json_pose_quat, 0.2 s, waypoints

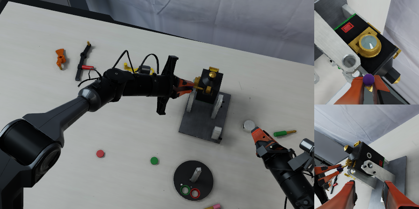R 375 -221 181, 80 53 -26, 17 -64 -75, 32. L 481 -15 153, 44 -77 -46, 69 -3 72, 10. Camera 68 -32 895, 41 10 -91, 25 -97 0
{"right": {"position": [0.375, -0.221, 0.181], "rotation": [0.409, -0.785, 0.123, -0.448], "gripper": 0.032}, "left": {"position": [0.481, -0.015, 0.153], "rotation": [0.520, 0.717, 0.463, -0.030], "gripper": 0.010}}

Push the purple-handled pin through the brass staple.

{"left": {"position": [0.483, -0.019, 0.153], "rotation": [0.520, 0.717, 0.464, -0.031], "gripper": 0.000}}
